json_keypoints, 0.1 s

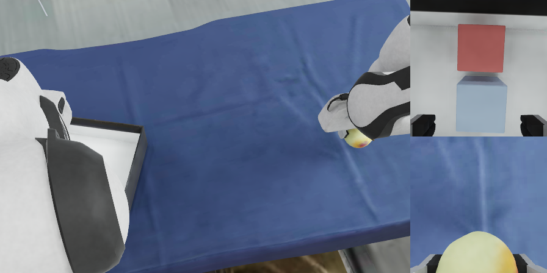R 482 -321 92, 0 14 -99, -4 -99 -14, 53. L 574 262 83, -4 -5 -100, 92 -40 -2, 78. Camera 57 123 939, 50 -15 -85, -29 -96 0
{"right": {"points": [482.6, -337.6, 211.1, 483.9, -285.3, 97.2, 480.8, -357.3, 87.3]}, "left": {"points": [579.1, 268.1, 202.3, 618.9, 242.4, 81.7, 529.1, 281.4, 83.5]}}

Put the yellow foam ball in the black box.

{"right": {"points": [499.0, -312.1, 260.5, 495.4, -234.0, 162.9, 491.0, -298.5, 136.5]}, "left": {"points": [586.6, 296.0, 245.3, 621.0, 243.1, 132.1, 528.0, 274.1, 131.8]}}
